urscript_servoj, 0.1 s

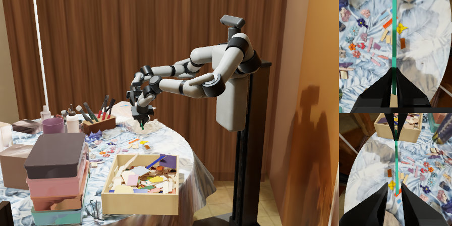R joints 10 64 15 -125 24 18 -76, 422 -203 187, 9 76 -64, 99 -13 -1, 26. L joints -54 26 -63 -100 4 46 -59, 446 -36 162, -4 -35 -93, -99 11 0, 8. Camera 880 1658 856, -30 -89 -34, -95 32 0
servoj([0.1720, 1.1228, 0.2597, -2.1747, 0.4106, 0.3070, -1.3270]) # right
rq_move(182) # right
servoj([-0.9435, 0.4476, -1.0993, -1.7377, 0.0724, 0.8004, -1.0262]) # left
rq_move(233) # left

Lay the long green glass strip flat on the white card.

servoj([0.1755, 1.1248, 0.2633, -2.1850, 0.4116, 0.3107, -1.3241]) # right
rq_move(180) # right
servoj([-0.9326, 0.4514, -1.0934, -1.7451, 0.0796, 0.7874, -1.0275]) # left
rq_move(250) # left
